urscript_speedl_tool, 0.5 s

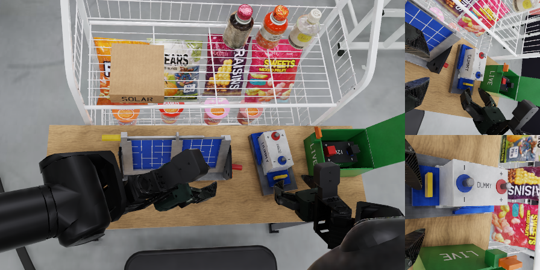R 376 921 198, -11 79 60, 98 0 19, 70. L 128 776 169, 68 67 30, 41 -1 -91, 32. Camera 854, 13 94 32, 99 -14 0

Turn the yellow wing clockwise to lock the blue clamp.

speedl(in_tool([0.032, -0.014, 0.025, 0.00, 0.00, 0.00]), a=5) # right
rq_move(56) # right
speedl(in_tool([0.000, 0.000, 0.000, 0.00, 0.00, 0.00]), a=5) # left
rq_move(163) # left
